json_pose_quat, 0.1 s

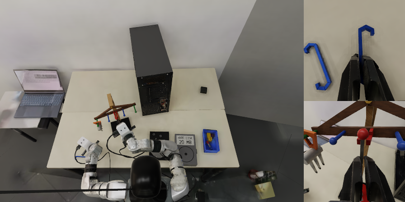R 331 160 278, 84 53 -10, 54 -84 9, 4. L 279 400 45, 35 61 -71, 87 -50 0, 4. Camera -83 -37 1147, 53 2 -85, -1 -100 -3
{"right": {"position": [0.331, 0.160, 0.278], "rotation": [0.157, -0.702, -0.235, -0.653], "gripper": 0.004}, "left": {"position": [0.279, 0.400, 0.045], "rotation": [0.189, -0.802, -0.462, -0.329], "gripper": 0.004}}

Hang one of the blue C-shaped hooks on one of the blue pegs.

{"right": {"gripper": 0.000}, "left": {"position": [0.279, 0.400, 0.046], "gripper": 0.000}}
